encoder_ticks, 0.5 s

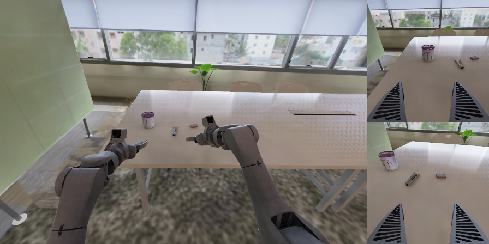R joints -53 0 -13 -108 2 -70 4, 571 -73 86, 78 22 -59, 28 -96 0, 118. L joints 80 2 -4 -133 -1 58 -4, 488 260 114, 91 0 -42, 0 -100 0, 119. Base. Camera -107 27 583, 86 -2 -50, -1 -100 2
1444,2045,1905,822,2066,1249,2096,118,2954,2073,1997,535,2032,2712,2006,119,0,0,2048

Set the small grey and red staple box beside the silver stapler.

1444,2045,1905,822,2065,1249,2096,118,2954,2073,1997,535,2033,2712,2006,119,25,0,2048
